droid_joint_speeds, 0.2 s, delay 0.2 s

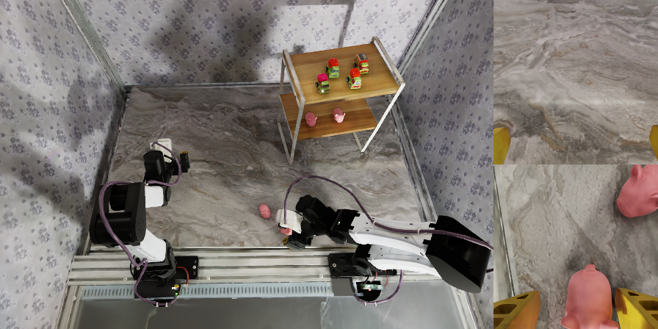R joints 56 63 17 -10 -14 -16, 104 -81 18, 10 57 -81, 97 -23 -4, 53. L joints 2 90 23 38 1 1, 381 325 61, 87 4 -49, 4 -100 -2, 93. Camera -149 33 951, 48 1 -88, -1 -100 -2

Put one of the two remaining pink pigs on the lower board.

[-0.01, 0.00, 0.02, -0.03, -0.02, 0.00, 0.42, 0.00, 0.00, 0.00, 0.00, 0.00, 0.00, 0.00]
